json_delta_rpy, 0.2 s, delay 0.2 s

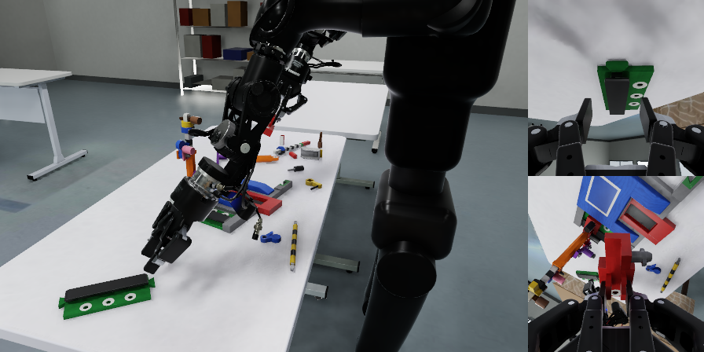R 360 36 223, 19 64 -75, -87 -24 -43, 23. L 432 455 56, 48 43 -77, -66 75 1, 49. Camera 28 912 470, 34 -85 -40, -93 -37 0

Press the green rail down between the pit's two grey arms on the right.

{"right": {"grip": 0.00}, "left": {"position": {"x": 2.9, "y": 2.5, "z": -4.1}}}
